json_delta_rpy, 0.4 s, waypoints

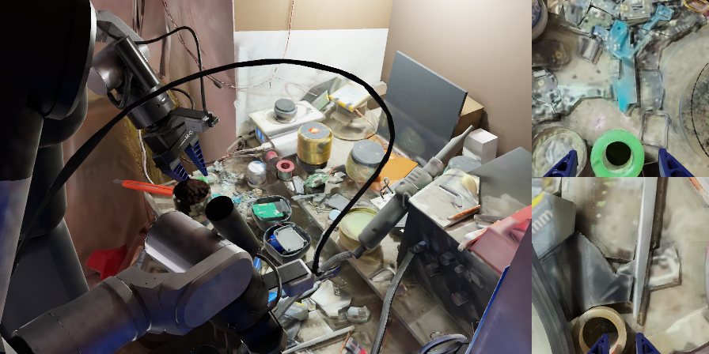R 228 -232 27, 41 1 -91, 0 -100 -1, 17. L 283 164 32, 35 -44 -83, -78 -62 0, 47. Camera -5 -621 779, 37 65 -67, 87 -49 0

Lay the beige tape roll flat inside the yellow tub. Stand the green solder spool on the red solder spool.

{"right": {"position": {"x": 2.9, "y": 0.6, "z": -11.5}, "rotation": {"roll": -0.4, "pitch": 0.3, "yaw": -0.1}, "grip": 0.00}, "left": {"position": {"x": 4.3, "y": -4.2, "z": -10.0}, "rotation": {"roll": 0.2, "pitch": 0.0, "yaw": -0.3}, "grip": 0.03}}
